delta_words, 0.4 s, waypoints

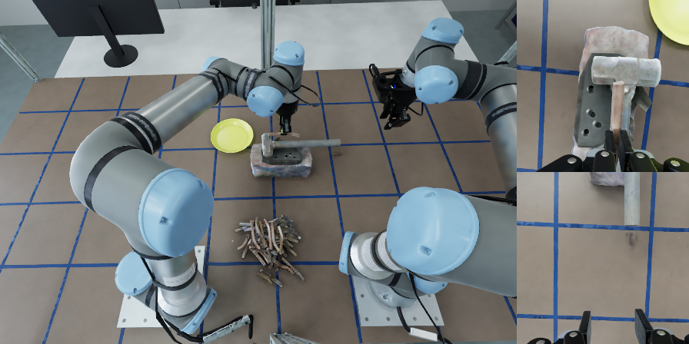R 388 688 570, -3 100 1, -7 -1 100, 42. L 66 743 580, 1 100 0, -6 0 100, 8. Camera 975, -2 87 49, 100 3 0

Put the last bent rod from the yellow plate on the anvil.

R right 0 open 1 L right 30 down 94 near 29 ccw 3 close 8
